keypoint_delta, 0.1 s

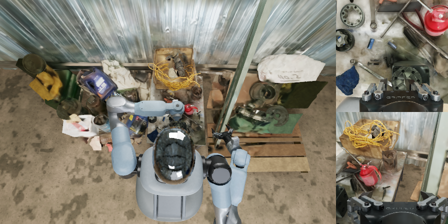R 365 1136 311, -18 59 79, 97 -2 23, 104. L 55 1213 358, 0 100 0, 100 0 4, 39. Camera 1388, 0 94 35, 100 0 0

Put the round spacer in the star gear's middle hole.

L531504486494500500503500500
